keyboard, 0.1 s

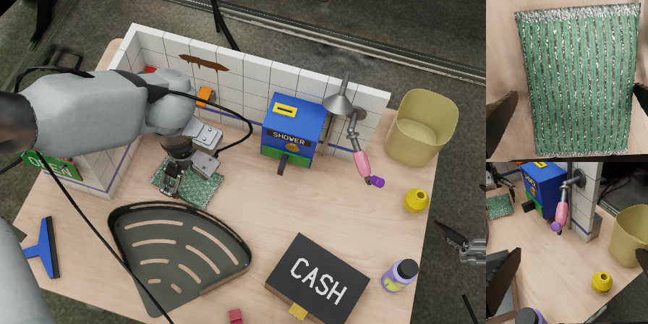R 329 742 280, -51 50 70, 81 0 59, 100. L -115 993 432, 0 100 0, -48 0 -87, 97. Camera 994, 0 90 43, 100 0 0

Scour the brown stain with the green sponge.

L> r1 x7
